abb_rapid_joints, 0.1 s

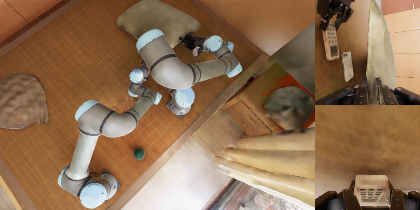R joints 194 -33 78 -185 -91 1, -352 475 25, -19 73 -65, -97 -25 0, 51. L joints 160 -106 134 -69 -38 -50, -266 636 217, -91 -17 -39, -40 2 92, 15. Camera 77 40 1141, -17 18 -97, 73 68 0
T_ROB_R: MoveAbsJ [194.3,-32.8,78.5,-185.3,-90.7,0.7], vmax, fine, tool0;
T_ROB_R: g_MoveTo 51.1;
T_ROB_L: MoveAbsJ [159.9,-106.2,134.2,-69.1,-38.0,-49.9], vmax, fine, tool0;
T_ROB_L: g_MoveTo 15.3;

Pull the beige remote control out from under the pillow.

T_ROB_R: MoveAbsJ [194.3,-33.4,78.6,-184.8,-90.7,0.7], vmax, fine, tool0;
T_ROB_R: g_MoveTo 10.6;
T_ROB_L: g_MoveTo 0.0;
